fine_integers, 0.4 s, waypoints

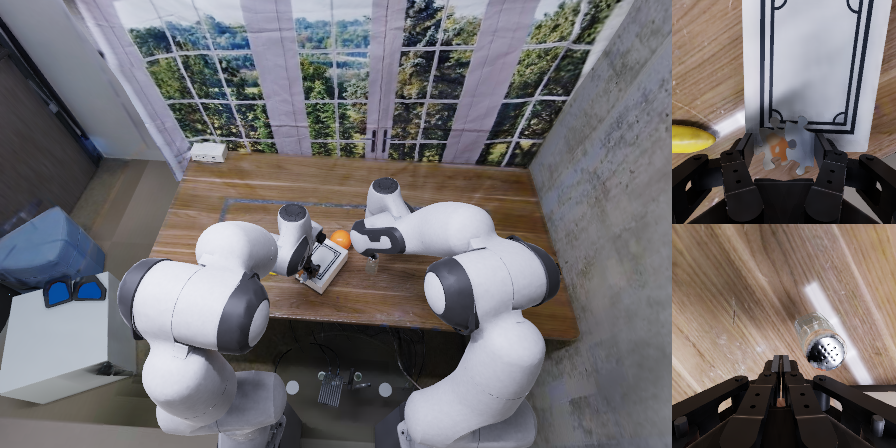R 533 -87 100, 3 -2 -100, -84 54 -3, 1. L 424 152 97, 0 0 -100, -49 -87 0, 53. Camera -91 20 1156, 55 3 -83, 6 -100 1
53266,-8666,10041,-15038,27409,-493,150,42434,15185,9657,30407,-7878,1,5339

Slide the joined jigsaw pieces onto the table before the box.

53236,-8636,10030,-15069,27407,-477,30,42035,15162,11857,30373,-7990,-149,4765
